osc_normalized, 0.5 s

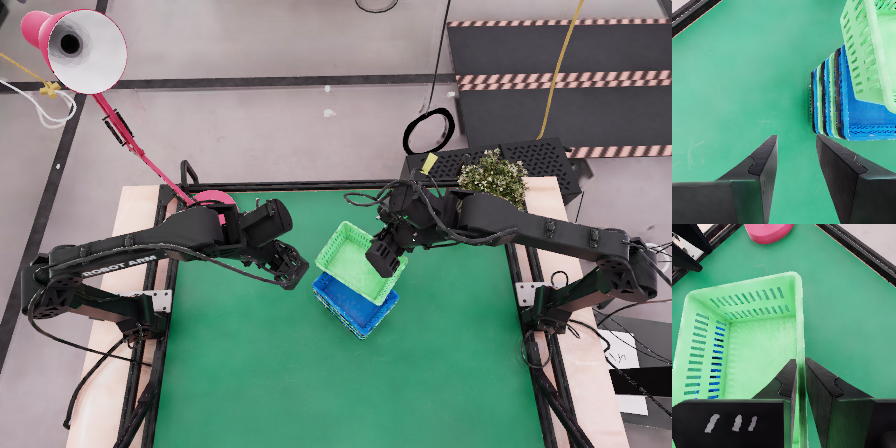R 128 -65 221, 15 58 -80, 79 -56 -25, 5. L 108 120 206, 17 -40 -90, -69 -70 18, 27. Camera -145 17 967, 38 0 -92, -2 -100 -1

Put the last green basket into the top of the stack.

[-0.190, 0.035, 0.000, -0.003, -0.010, -0.129, 1.00, 0.015, 0.032, -0.014, -0.009, -0.035, 0.003, 0.29]
